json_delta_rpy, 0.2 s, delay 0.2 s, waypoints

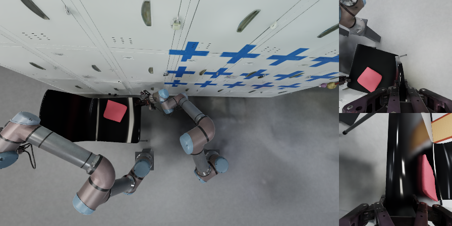R 490 354 23, -19 73 -66, 1 67 74, 58. L 261 835 415, 0 -19 -98, -21 96 -19, 13. Camera 301 202 1327, 9 -9 -99, -1 -100 9

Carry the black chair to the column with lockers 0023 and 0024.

{"right": {"position": {"x": 0.4, "y": 21.1, "z": -3.7}, "rotation": {"roll": 0.7, "pitch": -0.4, "yaw": 0.2}, "grip": 0.55}, "left": {"position": {"x": 0.7, "y": 17.3, "z": -4.8}, "rotation": {"roll": 0.0, "pitch": -0.1, "yaw": -0.1}, "grip": 0.00}}
